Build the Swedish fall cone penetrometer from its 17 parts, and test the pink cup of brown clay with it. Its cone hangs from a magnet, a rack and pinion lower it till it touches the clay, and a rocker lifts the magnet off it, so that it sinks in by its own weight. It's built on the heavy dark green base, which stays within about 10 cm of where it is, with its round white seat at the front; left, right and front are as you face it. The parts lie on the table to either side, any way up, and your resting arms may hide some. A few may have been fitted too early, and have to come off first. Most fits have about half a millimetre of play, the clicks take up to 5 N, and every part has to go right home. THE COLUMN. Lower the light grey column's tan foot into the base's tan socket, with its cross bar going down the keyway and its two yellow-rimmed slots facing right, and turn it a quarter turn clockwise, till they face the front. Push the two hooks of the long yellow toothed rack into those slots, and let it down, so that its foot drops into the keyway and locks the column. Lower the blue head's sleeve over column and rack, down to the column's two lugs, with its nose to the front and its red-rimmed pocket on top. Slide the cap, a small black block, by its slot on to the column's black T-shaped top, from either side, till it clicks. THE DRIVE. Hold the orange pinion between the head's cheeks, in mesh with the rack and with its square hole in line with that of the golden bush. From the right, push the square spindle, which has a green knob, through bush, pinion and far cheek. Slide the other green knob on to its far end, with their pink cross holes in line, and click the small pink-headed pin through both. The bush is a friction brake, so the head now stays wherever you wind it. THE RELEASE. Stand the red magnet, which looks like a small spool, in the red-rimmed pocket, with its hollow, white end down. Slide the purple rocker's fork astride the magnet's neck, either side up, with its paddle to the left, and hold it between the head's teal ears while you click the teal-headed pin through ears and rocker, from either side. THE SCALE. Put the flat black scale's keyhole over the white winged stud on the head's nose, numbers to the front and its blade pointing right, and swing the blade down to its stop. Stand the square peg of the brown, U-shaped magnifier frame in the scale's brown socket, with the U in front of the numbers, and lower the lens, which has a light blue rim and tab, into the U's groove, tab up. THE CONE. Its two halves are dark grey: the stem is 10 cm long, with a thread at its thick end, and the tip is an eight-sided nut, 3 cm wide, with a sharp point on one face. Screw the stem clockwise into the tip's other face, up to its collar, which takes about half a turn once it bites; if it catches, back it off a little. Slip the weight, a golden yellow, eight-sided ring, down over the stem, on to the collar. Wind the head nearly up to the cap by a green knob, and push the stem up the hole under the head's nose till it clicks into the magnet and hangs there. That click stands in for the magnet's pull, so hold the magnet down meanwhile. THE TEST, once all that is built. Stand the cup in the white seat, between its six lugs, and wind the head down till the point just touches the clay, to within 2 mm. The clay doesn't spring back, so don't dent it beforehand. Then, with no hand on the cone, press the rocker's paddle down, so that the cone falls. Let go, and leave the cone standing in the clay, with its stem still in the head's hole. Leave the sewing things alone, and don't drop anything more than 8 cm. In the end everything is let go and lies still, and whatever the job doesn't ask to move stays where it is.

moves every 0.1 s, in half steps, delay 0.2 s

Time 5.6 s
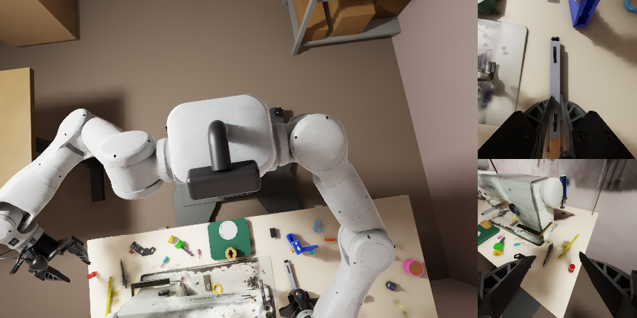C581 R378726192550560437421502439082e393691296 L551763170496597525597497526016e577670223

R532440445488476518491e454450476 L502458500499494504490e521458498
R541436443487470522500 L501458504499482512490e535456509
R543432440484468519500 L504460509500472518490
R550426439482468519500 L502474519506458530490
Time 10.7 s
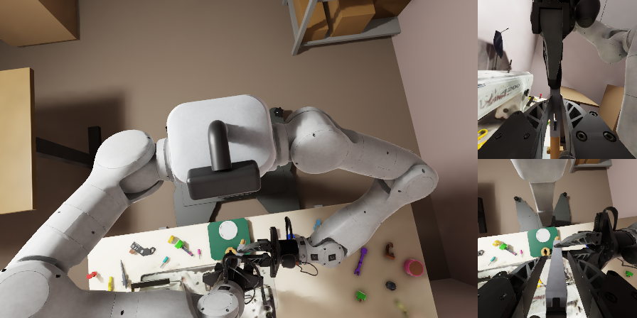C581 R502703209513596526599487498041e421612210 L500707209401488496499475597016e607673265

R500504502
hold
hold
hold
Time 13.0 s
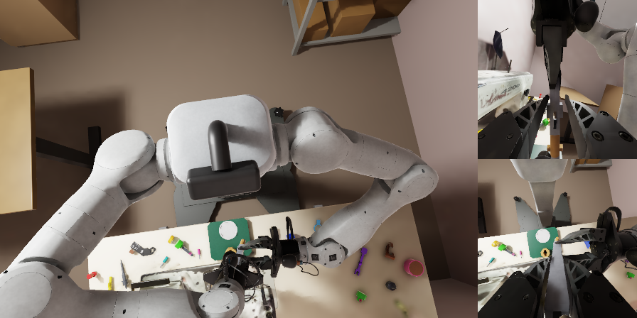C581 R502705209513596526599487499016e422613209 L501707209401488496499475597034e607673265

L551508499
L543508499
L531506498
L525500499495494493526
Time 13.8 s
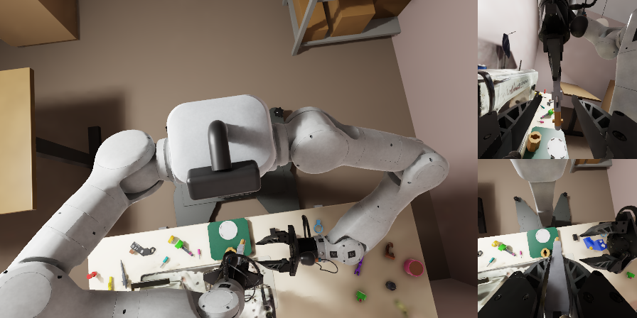C581 R502705209513596526599487499016e422613209 L515708210400496492493480598058e611666273

L559472500464484446500
L562470499465488444500
L562468499465490442500
L558470498469494444500
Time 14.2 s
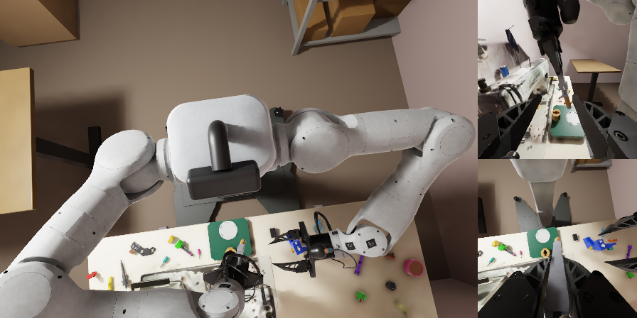C581 R502705209513596526599487499016e422613209 L525705209406528479481508598059e613650288

L553470501472498447500
L539478498480498461500e481452541
L527484499485500472500e486462526
L513500505495500485500
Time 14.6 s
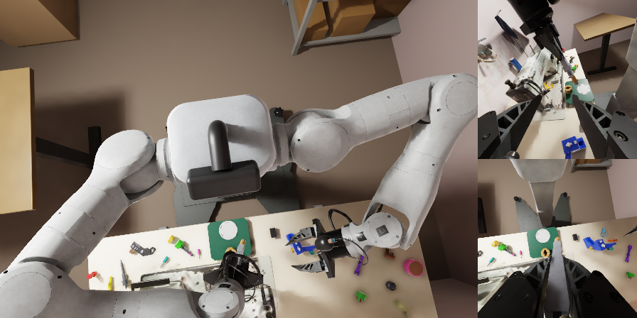C581 R502705209513596526599487499016e422613209 L535700209422554469485532593059e610640301

L504500503
hold
hold
R495520495489496504490e516486503
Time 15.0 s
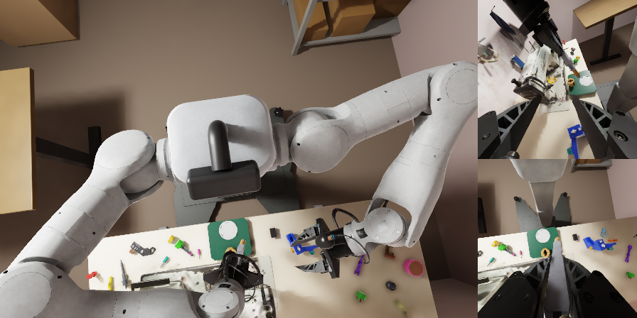C581 R502705209513596526599487499016e423612210 L539698209428560465489540591059e609635304

R478562479467486513490e550454515
R454584468452476523490e578432527
R449564471461478520490e568442529
R468526485483488511490e531472517
R489506496
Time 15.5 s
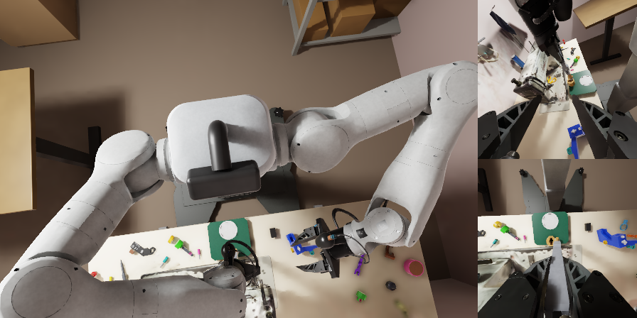C581 R497716204503600504599497512016e431604212 L539698209429561465489540591059e608635305

hold
hold
hold
R500504498
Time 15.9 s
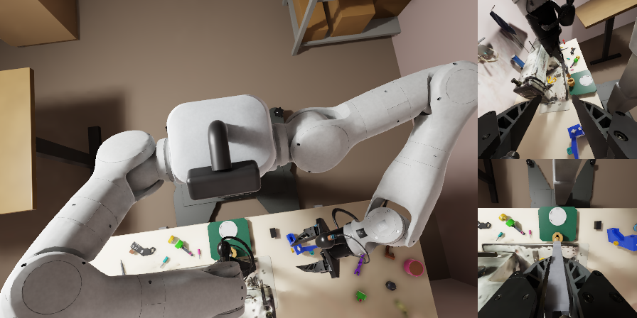C581 R494718203500600500599500515016e434601214 L539698209429561465489540591059e608635305

R500506500
R500508500
R500510500
R500512500
R500510500
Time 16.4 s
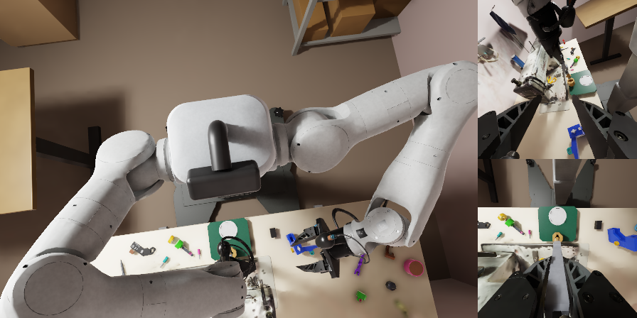C581 R494719203500600499599500515016e435602214 L539698209429561465489540591059e608635305

R500510498
R500510498
R500510500
R500510500
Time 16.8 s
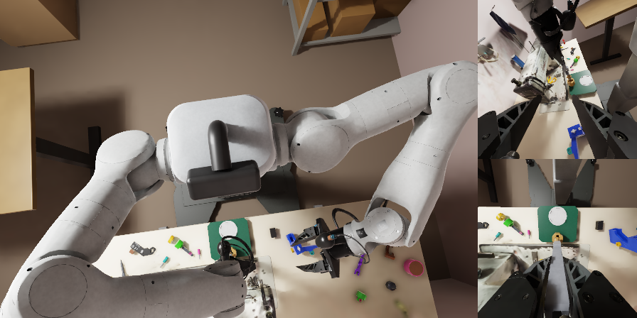C581 R494721203500600499599500515016e435603213 L539698209429561465489540591059e608635305

R500506500
hold
hold
hold
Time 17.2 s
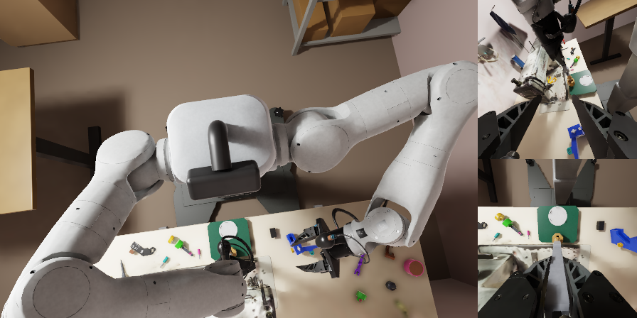C581 R494723203500600499599501515016e436603212 L539698209429561465489540591059e608635305

R502504498
R502506498
R500508498
R500508498500502500490
R500506500
hold
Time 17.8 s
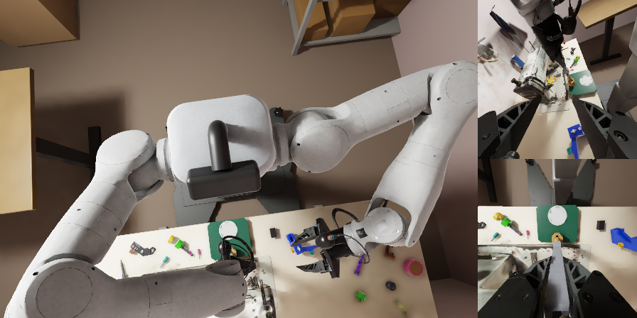C581 R495724203500600499599500515016e437604212 L539698209429561465489540591059e608635305

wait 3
R500502502
R500506502
R500508500
R500508500
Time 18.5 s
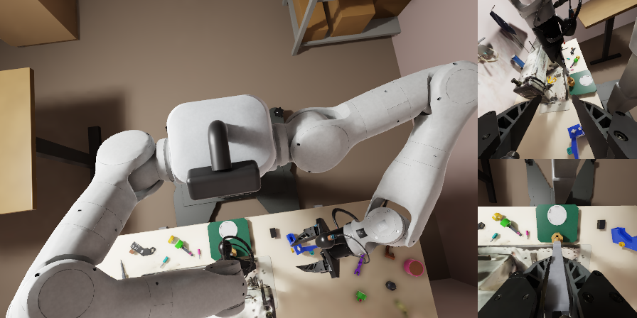C581 R495725203500600499599500514016e437605211 L539698209429561465489540591059e608635305

R500508498
R500514500
R500518500
R500514500
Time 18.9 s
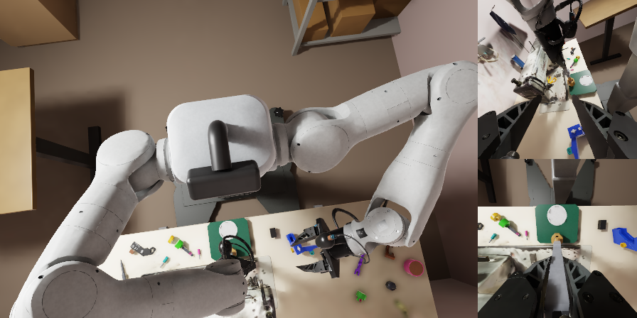C581 R495726203500600499599500514016e438605210 L539698209429561465489540591059e608635305

R500512500
R500514500
R500514500
R500512500
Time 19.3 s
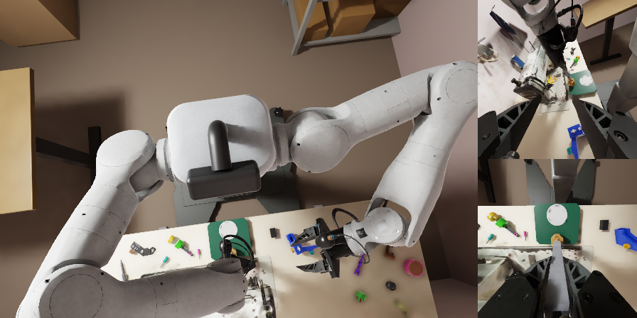C581 R495729203500600499599500514016e439607209 L539698209429561465489540591059e608635305

R500508500
R500508500
R500508500
R500510500
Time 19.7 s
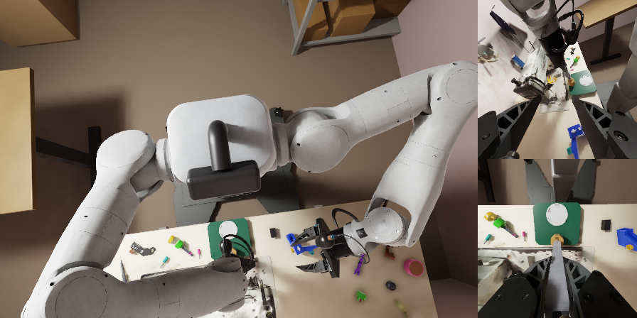C581 R495731203500600499599500514016e440608208 L539698209429561465489540591059e608635305

R500510500
R500510500
R500508500
R500508500
